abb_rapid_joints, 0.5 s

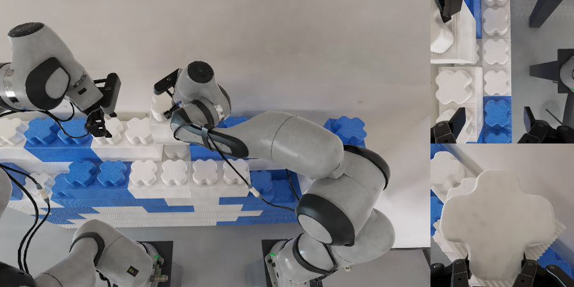R joints 26 2 17 -113 1 141 -4, 498 151 1271, 32 31 -89, 71 -70 1, 57. L joints -32 -39 30 -122 11 88 82, 369 342 1369, 0 -14 -99, -100 1 0, 78. Camera -80 21 2019, 50 -3 -86, -2 -100 2
T_ROB_R: MoveAbsJ [25.5,1.7,16.9,-113.1,1.4,140.5,-4.3], vmax, fine, tool0;
T_ROB_R: g_MoveTo 56.7;
T_ROB_L: MoveAbsJ [-32.5,-38.8,29.8,-122.0,10.7,88.5,82.2], vmax, fine, tool0;
T_ROB_L: g_MoveTo 78.2;

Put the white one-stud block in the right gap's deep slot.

T_ROB_R: MoveAbsJ [23.9,-14.9,12.0,-124.0,24.1,129.7,-47.0], vmax, fine, tool0;
T_ROB_R: g_MoveTo 16.5;
T_ROB_L: MoveAbsJ [-35.1,-36.4,21.0,-123.8,5.2,91.9,72.3], vmax, fine, tool0;
T_ROB_L: g_MoveTo 78.3;
